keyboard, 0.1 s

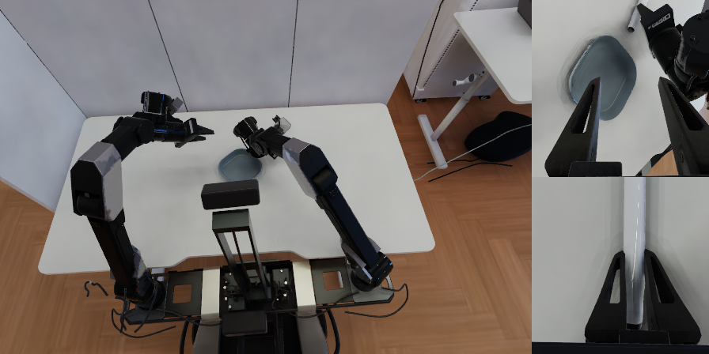R 20 870 639, 25 70 67, 73 32 -60, 16. L -189 727 556, 68 63 38, 70 -71 -8, 46. Camera 886, -1 87 49, 100 1 0

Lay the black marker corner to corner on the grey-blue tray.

R> a1 r8 s3 i1 q3 j2 x16 L> d8 x1
